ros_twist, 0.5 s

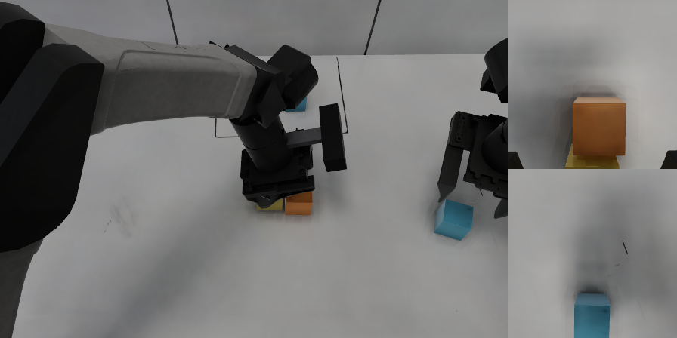R 269 -272 82, 27 -9 -96, -35 -94 -1, 72. L 328 16 27, 0 -30 -96, -100 3 -1, 37. Camera -4 15 571, 57 2 -82, 0 -100 -3

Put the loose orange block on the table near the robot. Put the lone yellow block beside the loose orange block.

right_twist: {linear: {x: -0.006, y: 0.002, z: -0.065}, angular: {x: 0.00, y: 0.00, z: 0.00}}
right_gripper: {position: 0.072}
left_twist: {linear: {x: 0.000, y: -0.010, z: -0.002}, angular: {x: 0.00, y: 0.00, z: 0.00}}
left_gripper: {position: 0.000}
